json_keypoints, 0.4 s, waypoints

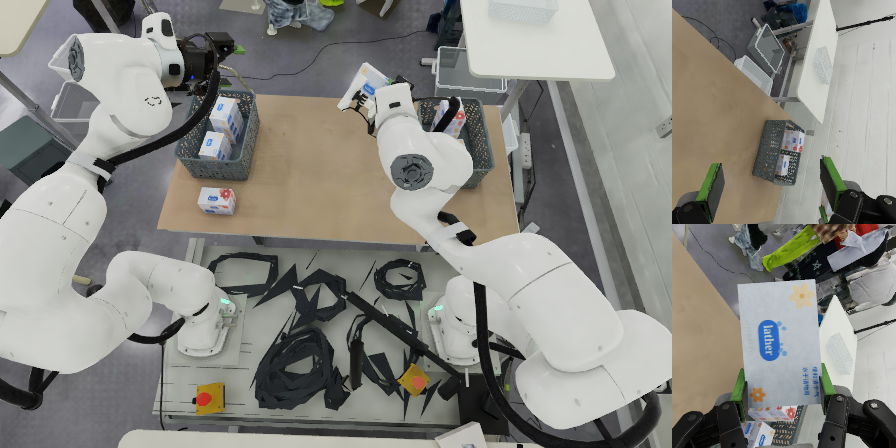R 415 -117 430, 91 7 -42, 39 -49 78, 55. L 464 241 455, 62 -53 -57, 29 -52 80, 81. Camera -221 -24 1069, 42 2 -91, 4 -100 0
{"right": {"points": [306.0, -124.9, 480.1, 400.1, -98.4, 401.1, 429.5, -135.5, 459.4]}, "left": {"points": [389.4, 305.5, 523.8, 478.6, 214.9, 495.9, 449.6, 267.8, 414.7]}}

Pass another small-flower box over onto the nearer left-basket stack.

{"right": {"points": [286.3, -45.7, 541.7, 397.1, -18.3, 500.8, 405.8, -26.6, 533.8]}, "left": {"points": [324.4, 266.7, 562.6, 431.9, 193.2, 566.1, 407.8, 223.6, 472.2]}}
